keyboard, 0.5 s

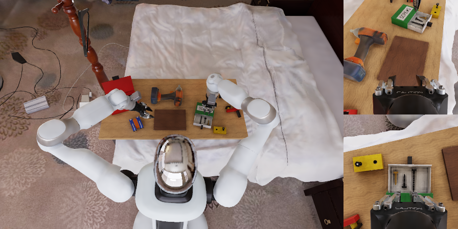R 243 1169 705, -1 100 -7, -97 0 24, 22. L -114 1111 664, 55 82 17, 29 0 -96, 50. Camera 1376, 1 86 51, 100 -1 0

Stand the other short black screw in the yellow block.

R> d1 f43 s2
